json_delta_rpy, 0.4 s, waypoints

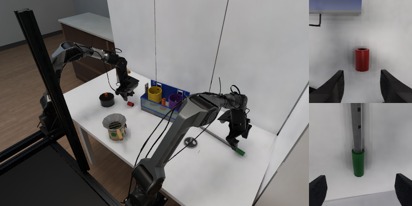R 449 -478 65, 2 -30 -96, 99 -16 7, 88. L 381 161 63, 1 -17 -99, -99 -13 1, 47. Camera -252 -534 764, 61 48 -63, 62 -78 0

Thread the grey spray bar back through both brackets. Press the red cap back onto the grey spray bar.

{"right": {"position": {"x": -1.8, "y": -6.6, "z": -20.8}, "rotation": {"roll": 0.0, "pitch": 0.4, "yaw": -0.2}, "grip": 0.46}, "left": {"position": {"x": 1.4, "y": -5.1, "z": -35.9}, "rotation": {"roll": 0.0, "pitch": -0.6, "yaw": -0.5}, "grip": 0.46}}
